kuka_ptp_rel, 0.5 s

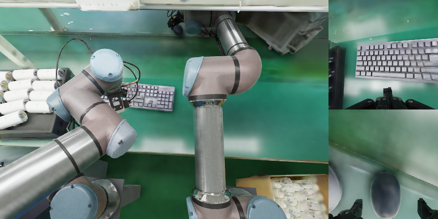R joints 95 -22 37 -129 -81 -18, 955 -14 47, 40 19 -90, -43 90 0, 88. L joints 51 -108 133 -114 -67 -215, 396 257 174, 23 33 -92, -2 -94 -34, 0. Camera 78 -1 768, 40 5 -91, 6 -100 -3

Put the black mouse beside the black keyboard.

R: PTP_REL {A1 -0.66, A2 1.41, A3 1.98, A4 -7.22, A5 2.26, A6 -0.59}
L: PTP_REL {A1 -0.03, A2 0.07, A3 0.00, A4 0.00, A5 0.00, A6 -0.03}
L: GRIP(0.0)
